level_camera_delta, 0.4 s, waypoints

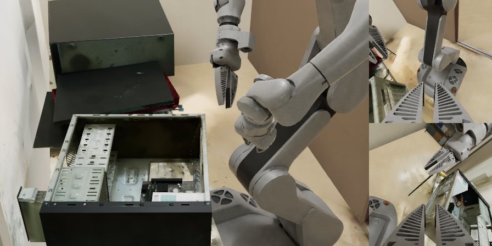R 120 775 1251, -7 62 -78, -69 -60 -42, 24. L 191 812 1090, 9 81 58, 79 30 -53, 25. Base. Camera 978, 0 56 83, 100 0 0

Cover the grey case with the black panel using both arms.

R497526519474515545502 L455543606537487520501 B500500500
